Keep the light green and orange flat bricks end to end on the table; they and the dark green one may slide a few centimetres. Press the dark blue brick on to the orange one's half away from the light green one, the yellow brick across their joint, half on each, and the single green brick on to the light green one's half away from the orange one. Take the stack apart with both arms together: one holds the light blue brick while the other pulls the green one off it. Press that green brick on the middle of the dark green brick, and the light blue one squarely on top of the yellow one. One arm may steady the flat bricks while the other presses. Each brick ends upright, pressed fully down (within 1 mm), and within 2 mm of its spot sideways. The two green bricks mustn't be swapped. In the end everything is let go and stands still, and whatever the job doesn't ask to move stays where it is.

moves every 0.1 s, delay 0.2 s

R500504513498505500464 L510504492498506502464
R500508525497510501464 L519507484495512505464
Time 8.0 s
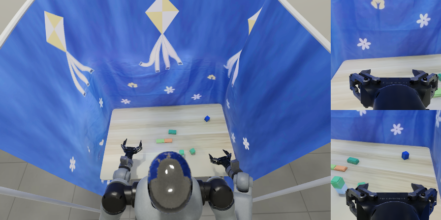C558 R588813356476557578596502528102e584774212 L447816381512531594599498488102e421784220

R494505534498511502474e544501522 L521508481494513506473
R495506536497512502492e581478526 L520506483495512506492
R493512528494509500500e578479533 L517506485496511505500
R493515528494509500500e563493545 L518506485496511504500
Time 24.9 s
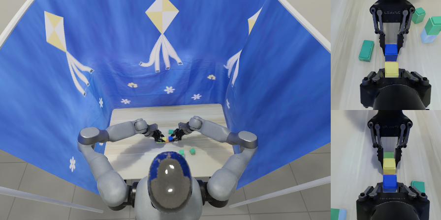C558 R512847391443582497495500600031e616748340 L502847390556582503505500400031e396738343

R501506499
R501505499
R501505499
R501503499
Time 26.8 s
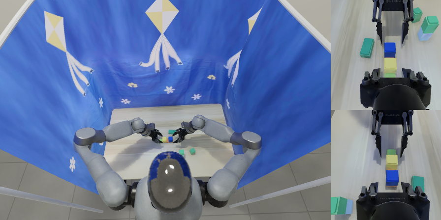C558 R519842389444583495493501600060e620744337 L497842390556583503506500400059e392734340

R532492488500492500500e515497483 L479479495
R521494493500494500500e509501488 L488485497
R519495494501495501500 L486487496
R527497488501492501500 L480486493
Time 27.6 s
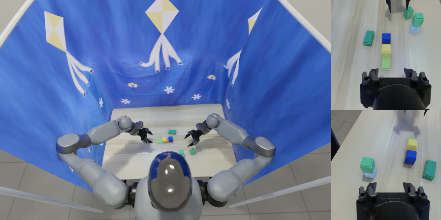C558 R542837380446583484472501596065e631738325 L478830386555583503506500400065e379726327

R528500490500494500500 L490497496
R521499492500494500500e505502491 L493497497
R513499496500497500500e503503493 L497497499
R508501497501498501500 L501497501
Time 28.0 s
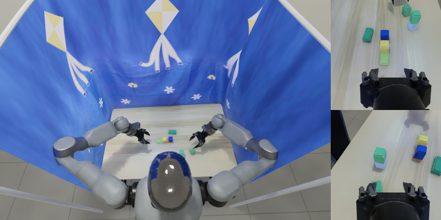C558 R553837375448583478462501592065e634737321 L474830383555583503506500400065e376726323

R508503495501496500500 L503496501
R508503495500497500500 L502496501
R506503495500497501500 L502496501
R506503496 L502497502
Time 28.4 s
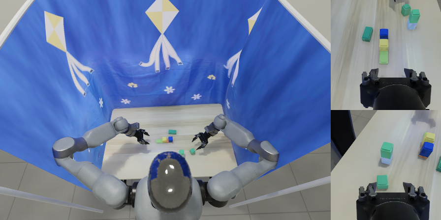C558 R556838373449583477459500591065e634738320 L473830383555583503506500400065e375726322

R506503496500498500500 L502498501
R505502496 L501498501
R505502496500498500500
R505502496
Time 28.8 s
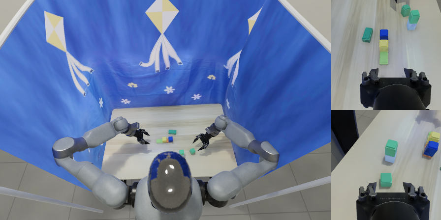C558 R558839371449583475456500590065e635738319 L473829383556583503506500400065e375726322

R503501499
hold
hold
hold
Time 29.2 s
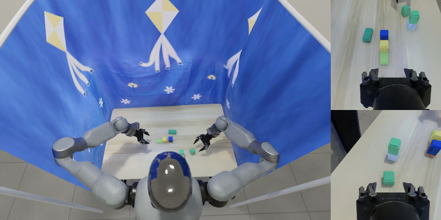C558 R560840370450583475455500589065e635738319 L474829383556583503505500400065e375726322

hold
R493509496500499500488
R486519493500500500488
R485522491499500500492
R487519491
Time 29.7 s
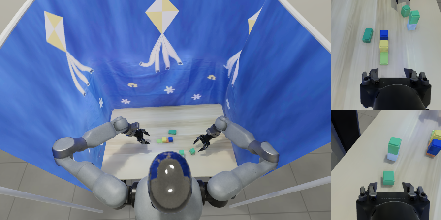C558 R557843370450583475455500589056e634739319 L474829383556583503505500400065e375726322

R491513495
R494509496
R497505499500500500460
R499502500500500500460
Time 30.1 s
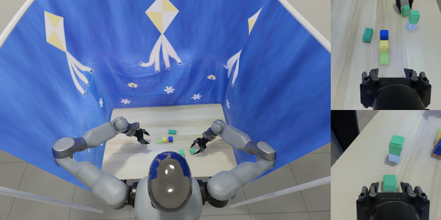C558 R554849367450583474455500589054e633742321 L474829383556583503505500400065e375726322

R500500501500500500460
R499500500500500500469
R499500501500500500469
R499500500500500500469
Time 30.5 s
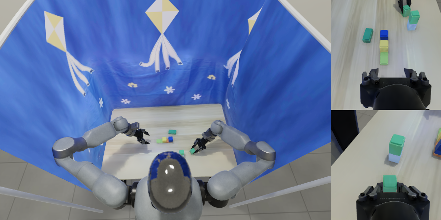C558 R553850367450583474455500589031e633742321 L474829383556583503505500400065e375726322

R500492500
R500483500500501500490
R497466502501504501490
R494453504501505501490e512490481
R482452508501506501490e507494489
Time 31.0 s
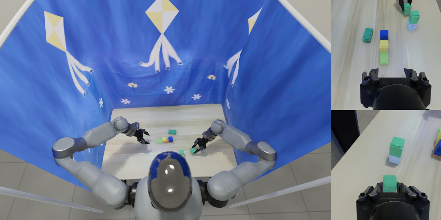C558 R553844366449583475458501591031e634740319 L474829383556583503505500400065e375726322

R468455512501507501490
R464471510501504501490
R463484513502503501490
R464492511500504500490
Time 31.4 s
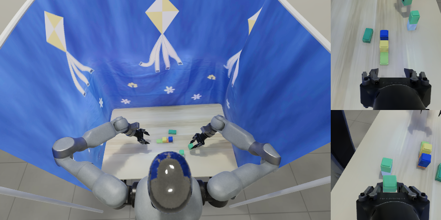C558 R544827371447583481466500594031e635738318 L474829383556583503505500400065e375726322

R464493512500504501490
R464495513501503501490
R465497512501504500490e485515517
R478497507e491512509
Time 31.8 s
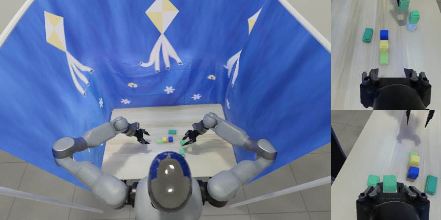C558 R530826375446583484472500596031e631740325 L474829383556583503505500400065e375726322

R477497507500502501490
R471498511500504501490
R463497512500504501490
R479498507
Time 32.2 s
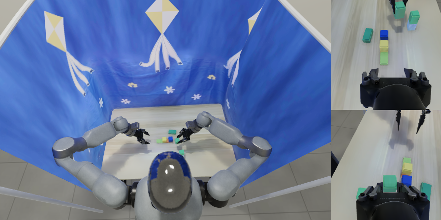C558 R521826379446583487477500597031e626744330 L474829383556583503505500400065e375726322

R478498507500502501490
R472499512500504500490
R464498512500504500490
R478498508
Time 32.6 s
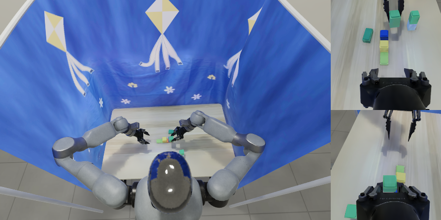C558 R510825383445583489481500598031e621746336 L474829383556583503505500400065e375726322

R480504507500503501490
R474511510500505501490
R468512509500504501490
R481506505
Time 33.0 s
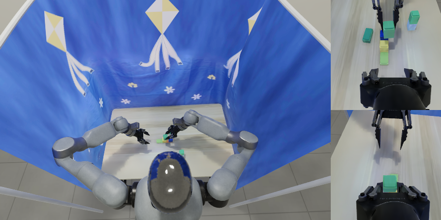C558 R500827387444583493487500599031e614749341 L474829383556583503505500400065e375726322

R489510503500502500490
R492516504500503500490
R491518501499503500490
R494516502
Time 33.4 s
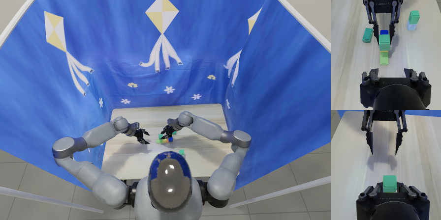C558 R492831389444583495491499600031e608753344 L474829383556583503505500400065e375726322

R495512501e495498504
R497507501e498493505
R500505501500501500490
R500505501
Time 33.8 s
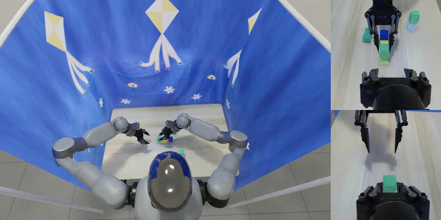C558 R489838389444583496493501600031e605756345 L474829383556583503505500400065e375726322

R500506499
R500507500
R499506500e498494504
R499507500e498493505
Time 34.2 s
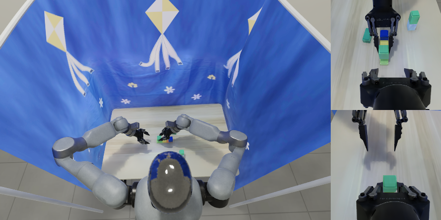C558 R489840390443582496494500600031e605755345 L474829383556583503505500400065e375726322

R500504501
hold
hold
hold
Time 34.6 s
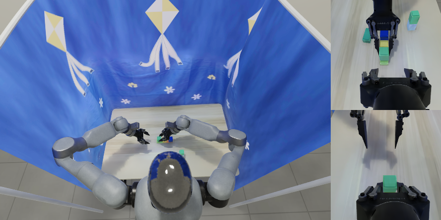C558 R489842389444583496494501600031e604755346 L474829383556583503505500400065e375726322

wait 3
R498506500
R496512500
R497512498
R500508498
R500505498
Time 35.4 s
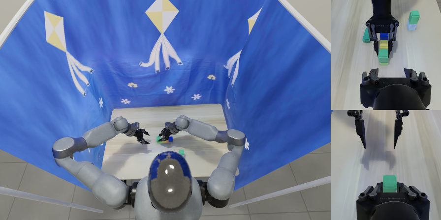C558 R488845389443582496494500600031e603755346 L474829383556583503505500400065e375726322

R500504496
R501504499e500493503
R502502503e499491505
R502503501
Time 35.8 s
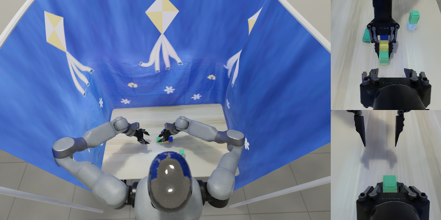C558 R487846389443582496494501600031e603756347 L474829383556583503505500400065e375726322

R499502496
R500503497
R502503500
R502504499
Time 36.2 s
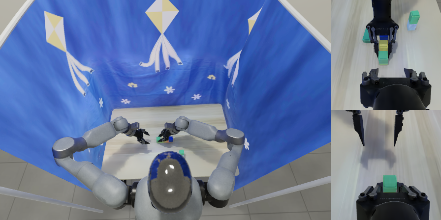C558 R488846390443582497494500600031e602754348 L474829383556583503505500400065e375726322

R501506498e500495502
R501507497e499494503
R502506498
R502505499
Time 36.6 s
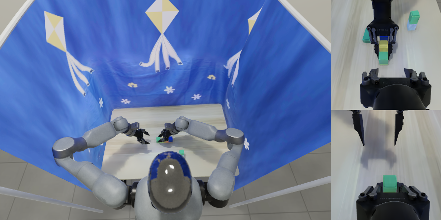C558 R487847390443582497494500600031e602753348 L474829383556583503505500400065e375726322

R502505499
R502503499
R502501499
R502501498
R502501498
R502501498
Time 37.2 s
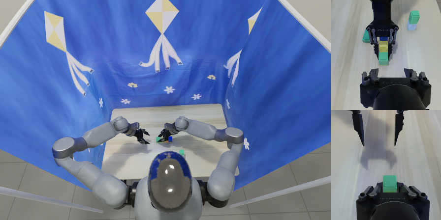C558 R487847390443582497494500600031e601753349 L474829383556583503505500400065e375726322

R502502498
R502502498
R502501499
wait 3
R501500499501500500522
R500499500501500500522
R499499500500500500519
R498498500500500500506
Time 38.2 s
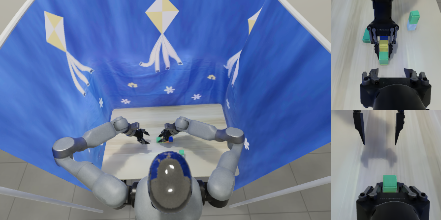C558 R488847389444583497494500600047e602752349 L474829383556583503505500400065e375726322

R502491501
R507483501
R517476500501500501514
R522473498501500501514
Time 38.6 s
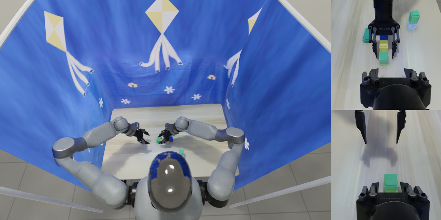C558 R490845389444583496494500600052e604750348 L474829383556583503505500400065e375726322

R515480498501500501509e516482495
R516483494e517484492 L507502496500500498500
R525486487500499500500 L513503492500500496500
R530485486 L516504489500500496500
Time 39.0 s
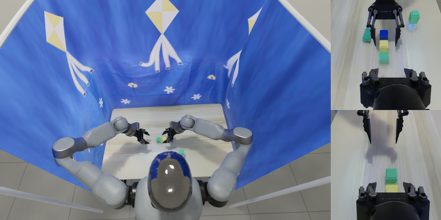C558 R497838388443582497494500600065e611745345 L474829383556583504505501400065e375726322

R528487485501498500500 L521505487500499495500
R528489483 L526506484500499494500
R529491482 L527507482500500493500
R529491482500499501500 L529506482500500493500
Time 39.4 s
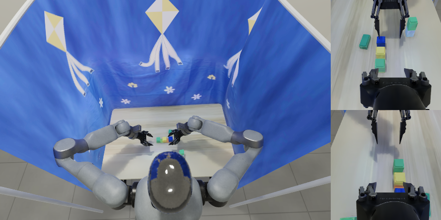C558 R509833382444583496493500600065e621740337 L481830380561579505507501400065e375729322

R529491482500498501500 L529507482500499493500
R529492482 L530506481500499493500e502518499
R528492482 L529507481500499493500e503520499
R528493481500498500500 L530506481500500493500
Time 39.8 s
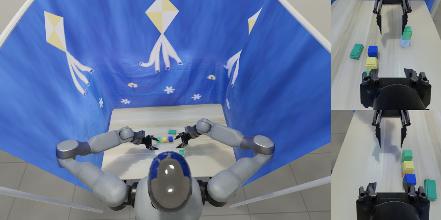C558 R522831374444582495491500600065e630736327 L493833373569572507508501400065e376734323

R528493482 L529507481500500493500
R523497485e513499473 L530507483500499492500
R516502487e510502478 L527507484500499493500
R510502488 L523506486500499495500
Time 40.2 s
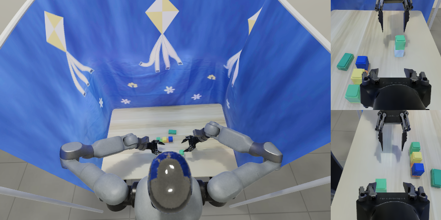C558 R535829366444583494489500599065e637733315 L506836366577563509510501401065e378741323

R508501491501499501500 L518505489500500496500
R503500496 L515505492500500496500
L512506496e504513499
L509506497499500498500e504512499
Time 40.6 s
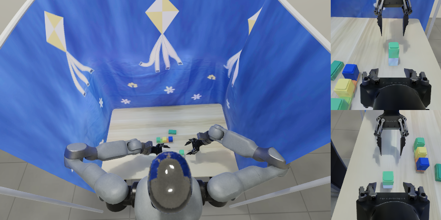C558 R539830363444582494489500599065e640733310 L514838362581558509511501401065e381746325

L508503498
L506504499500499499500
L506503498
L506503497500500498500
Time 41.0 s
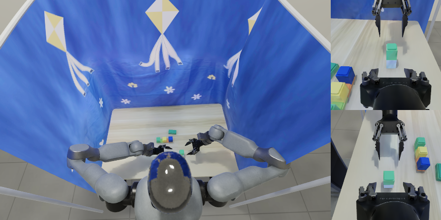C558 R539830362444582494489500599065e640733309 L517840361582556509511500401065e382750325

L506503498
L504503499
L502501500
hold
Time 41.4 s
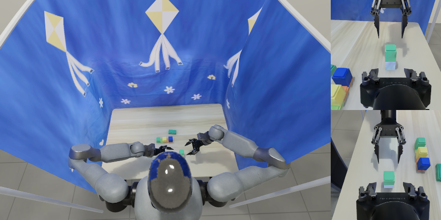C558 R539830362444582494488500599065e640733309 L520841360583555510511500401065e383752326

hold
hold
L510507501500500500488
L520514502500500500488
R493510499500500500488 L524517502500500500492
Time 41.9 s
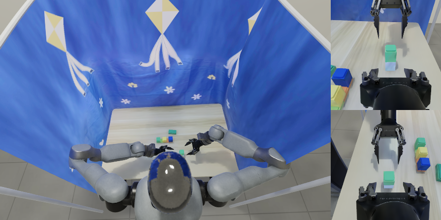C558 R539830362444582494488500599065e640733310 L521841360583554510511500401063e385752326

R486521498500500500488 L523518504
R486523496499500499492 L519515504
R490521496 L515512504
R493515498 L509509503e508511500
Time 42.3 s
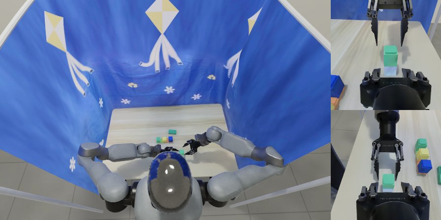C558 R534835362443582494488499599054e638735313 L532848361584554509511500401054e392759331

R496513498 L507506502e505509499
R500508500499500500460 L503503501500499500460
R502504500499500499460 L501501501500499500460
R503502500500501499460 L499501500500500500460
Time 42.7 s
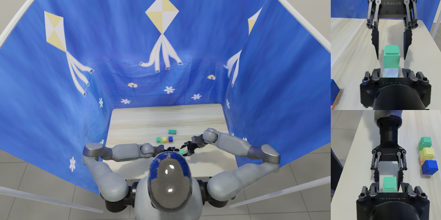C558 R531839361443582493488499599043e636738316 L535850362583554510512501401043e396762332

R502502500500500500469 L499500500500500500469
R502501500500500500469 L500500500500500500469
R502501500499501499469 L500500500500500500469
R502497500
